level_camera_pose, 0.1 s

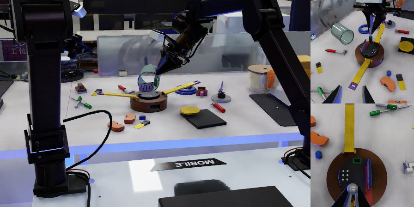R 13 326 1171, -68 69 -25, -35 0 94, 6. L -188 221 1016, 62 39 68, 70 11 -70, 23. Camera 437, 0 35 94, 100 -1 0
R503581543432569475465500594006 L453555504562539568570511430023

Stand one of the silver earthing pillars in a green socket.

R504585543433570474464500593000 L448562498558541570577500436024
